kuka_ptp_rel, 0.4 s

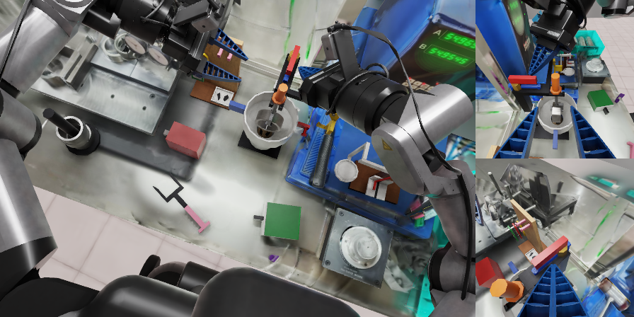R joints -73 -51 41 -96 108 -59 99, 538 -4 305, 51 60 -62, 76 -65 -1, 0. L joints -82 67 -67 -59 -21 -76 -6, 479 121 337, 5 -91 -41, -100 -5 0, 45. Camera 159 44 882, 26 3 -96, 33 -94 6

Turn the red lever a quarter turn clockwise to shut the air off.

R: PTP_REL {A1 -1.86, A2 2.91, A3 1.31, A4 -0.91, A5 5.38, A6 -1.58, A7 6.54}
L: PTP_REL {A1 -0.06, A2 0.04, A3 -0.10, A4 0.00, A5 0.08, A6 0.03, A7 0.04}
L: GRIP(44.3)
